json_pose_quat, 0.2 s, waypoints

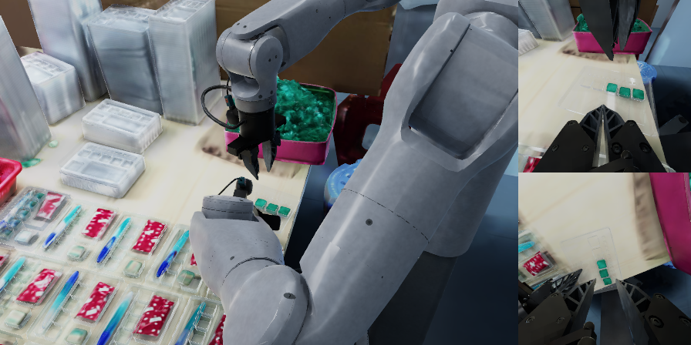R 331 -31 88, -15 2 -99, -24 -97 2, 31. L 326 37 20, 26 -72 -64, -94 -34 0, 0. Camera -28 677 759, 35 -68 -65, -88 -47 2
{"right": {"position": [0.331, -0.031, 0.088], "rotation": [0.001, -0.990, 0.119, 0.075], "gripper": 0.031}, "left": {"position": [0.326, 0.037, 0.020], "rotation": [0.242, 0.741, -0.521, 0.347], "gripper": 0.000}}

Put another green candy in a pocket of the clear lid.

{"right": {"position": [0.340, -0.058, 0.094], "rotation": [0.002, -0.977, 0.201, 0.065]}, "left": {"position": [0.327, 0.038, 0.020], "rotation": [0.242, 0.741, -0.521, 0.348]}}
